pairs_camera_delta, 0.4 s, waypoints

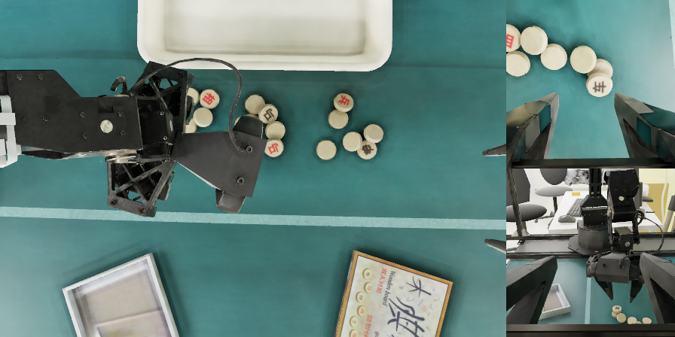R 189 22 530, -100 -2 -6, 2 -100 6, 61. L -99 -28 803, 6 4 100, -27 96 -2, 40. Camera 863, -1 -5 -100

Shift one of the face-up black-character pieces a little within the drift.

R: position x=+0 y=+0 z=+0 | L: position x=-10 y=+8 z=+23 rotation rx=-0.4 ry=-1.3 rz=+0.1 grip=-1
